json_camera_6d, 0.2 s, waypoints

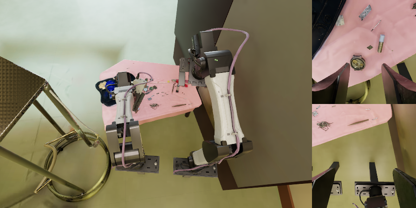R 154 -80 720, 2 -2 100, 100 6 -2, 87. L -129 8 936, 9 6 99, 89 45 -10, 48. Camera 906, 0 -46 -89
{"right": {"position": [0.154, -0.080, 0.720], "rotation": [0.060, -0.998, -0.021, 0.998, 0.061, -0.020], "gripper": 0.087}, "left": {"position": [-0.129, 0.008, 0.936], "rotation": [0.455, -0.890, 0.016, 0.886, 0.451, -0.105], "gripper": 0.048}}

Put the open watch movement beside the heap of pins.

{"right": {"position": [0.154, -0.080, 0.720], "rotation": [0.060, -0.998, -0.021, 0.998, 0.061, -0.020], "gripper": 0.087}, "left": {"position": [-0.152, 0.027, 0.940], "rotation": [0.430, -0.897, 0.099, 0.902, 0.423, -0.085], "gripper": 0.048}}
